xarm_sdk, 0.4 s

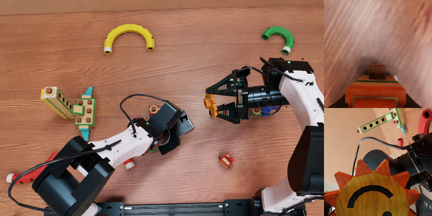R 279 -107 225, 0 98 -22, -41 -20 -89, 81. L 237 0 18, 17 -32 -93, -88 -47 0, 31. Camera 19 24 908, 34 1 -94, -2 -100 -1
right.set_servo_cartesian([279.3, -106.5, 224.7, -103.7, 23.4, -5.4])
right.set_gripper_position(747)
left.set_servo_cartesian([237.4, 0.3, 17.7, -179.8, -21.4, -61.8])
left.set_gripper_position(285)

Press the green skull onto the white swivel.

right.set_servo_cartesian([272.8, -104.6, 218.9, -106.0, 26.9, -6.7])
right.set_gripper_position(368)
left.set_servo_cartesian([241.4, -5.3, 43.8, -179.2, -23.2, -62.5])
left.set_gripper_position(0)
